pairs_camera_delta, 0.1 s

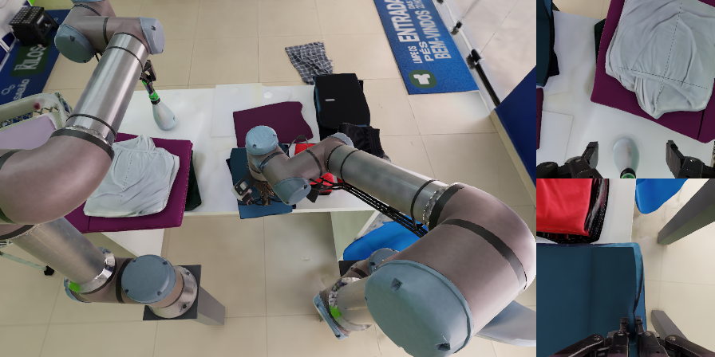R -11 59 981, 1 49 87, 10 87 -49, 9. L -410 -275 960, 2 49 87, -98 19 -9, 74. Camera 1011, -1 -49 -87

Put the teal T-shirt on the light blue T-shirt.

R: position x=+3 y=+40 z=+29 rotation rx=+0.1 ry=-0.1 rz=+0.0 grip=-9 | L: position x=+0 y=+0 z=+0 grip=+1
